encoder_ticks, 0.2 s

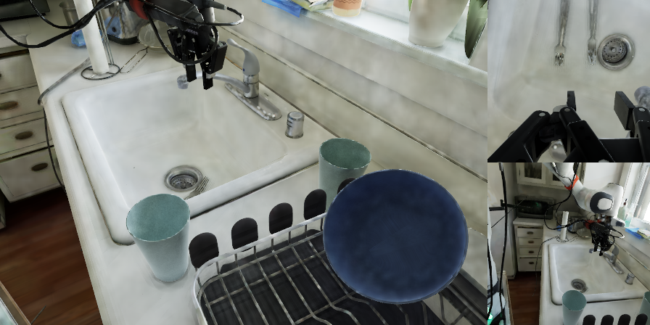R joints -3 5 -2 -121 1 127 -5, 556 -48 179, 1 2 -100, 0 100 2, 45. Camera 130 -522 486, 59 49 -64, 64 -77 0
2015,2100,2020,668,2063,3492,1993,45

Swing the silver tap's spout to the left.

2020,2212,2024,742,2056,3524,1996,45
